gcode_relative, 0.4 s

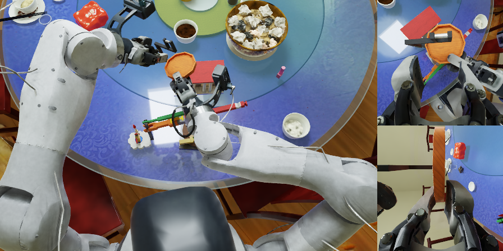R 482 21 416, 89 38 -24, -13 -29 -95, 12. L 497 67 503, 44 -55 -71, -59 -77 24, 51. Camera 58 -22 1139, 36 1 -93, 1 -100 -1

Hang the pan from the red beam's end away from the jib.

T1 G91 G1 X-10.1 Y9.6 Z-13.3 A4.4 B1.2 C-1.7 S0.0
T2 G91 G1 X0.0 Y0.0 Z0.0 A0.0 B0.0 C0.0 S51.4
